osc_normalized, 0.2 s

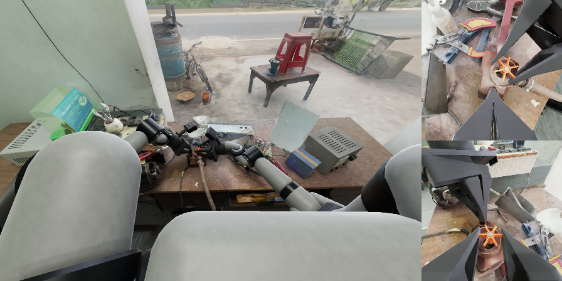R 505 117 88, 22 92 -32, 97 -23 0, 32. L 498 161 83, 21 -49 -84, -82 -56 12, 0. Base. Camera 64 58 606, 69 1 -72, 1 -100 0

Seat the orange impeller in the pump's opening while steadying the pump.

[0.000, 0.001, 0.000, 0.002, -0.002, 0.004, 0.40, 0.000, 0.002, 0.000, 0.000, 0.000, 0.000, 1.00, 0.000, 0.000, 0.000]
